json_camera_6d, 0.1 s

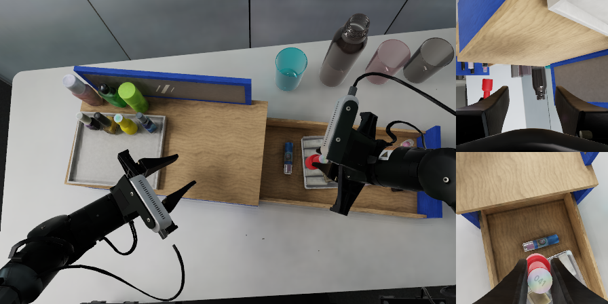R 166 13 579, -43 -6 90, 34 -94 10, 18. L -88 39 610, 74 -43 52, -56 -82 13, 52. Camera 780, -7 -22 -97
{"right": {"position": [0.166, 0.013, 0.579], "rotation": [-0.839, -0.349, -0.418, 0.338, -0.936, 0.102], "gripper": 0.018}, "left": {"position": [-0.088, 0.039, 0.610], "rotation": [-0.368, 0.391, 0.843, -0.564, -0.815, 0.132], "gripper": 0.052}}

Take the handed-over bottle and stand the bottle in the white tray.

{"right": {"position": [0.085, 0.011, 0.573], "rotation": [-0.846, -0.168, -0.506, 0.157, -0.986, 0.064], "gripper": 0.012}, "left": {"position": [-0.023, 0.039, 0.600], "rotation": [-0.502, 0.211, 0.838, -0.305, -0.951, 0.057], "gripper": 0.053}}
